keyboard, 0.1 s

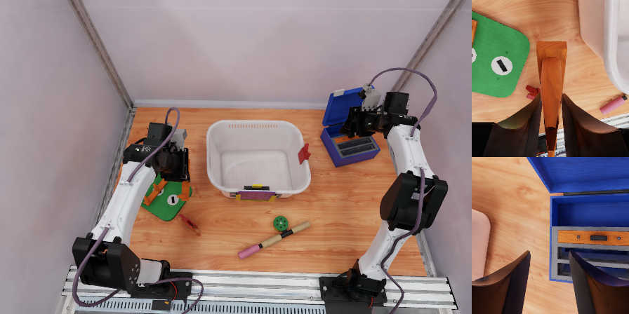R 396 807 590, -35 68 65, 94 24 26, 44. L -176 787 390, 25 89 37, 97 -23 -12, 21. Camera 970, -1 86 51, 100 1 0

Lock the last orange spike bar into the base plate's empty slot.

R> d11 f5 w6 i1 l3 L> a7 f7 k2 q1 j1 x21
